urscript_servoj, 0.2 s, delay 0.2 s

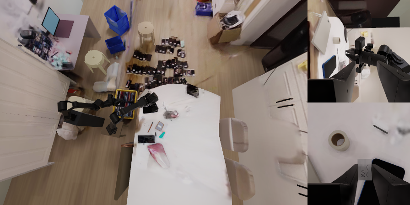R joints -39 118 94 -40 3 6, 379 -549 81, 31 -31 -90, -72 -70 -1, 17. L joints -58 120 57 64 0 -90, 295 -244 150, 54 -84 1, -1 0 100, 30. Camera 110 -617 1182, 24 6 -97, 28 -96 1
servoj([-0.6861, 2.0674, 1.6356, -0.6956, 0.0457, 0.1061]) # right
rq_move(205) # right
servoj([-1.0152, 2.1010, 0.9946, 1.1144, -0.0083, -1.5633]) # left
rq_move(166) # left

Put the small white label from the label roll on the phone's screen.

servoj([-0.7567, 1.8508, 1.2563, -0.5301, 0.0075, 0.0261]) # right
rq_move(213) # right
rq_move(165) # left
